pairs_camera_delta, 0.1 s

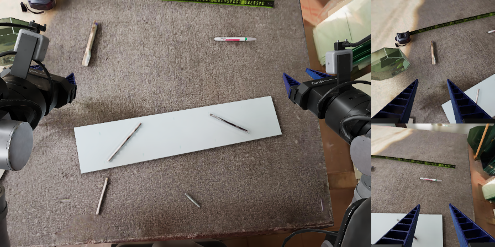R 257 -116 740, -31 -60 74, 95 -21 22, 59. L -266 -108 666, 5 -50 86, 96 27 11, 59. Camera 841, 18 -25 -95

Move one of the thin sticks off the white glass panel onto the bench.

R: position x=-14 y=+12 z=+16 rotation rx=-2.2 ry=+1.6 rz=-7.5 grip=-23 | L: position x=-3 y=+24 z=+15 rotation rx=-6.7 ry=-2.1 rz=-0.2 grip=-42
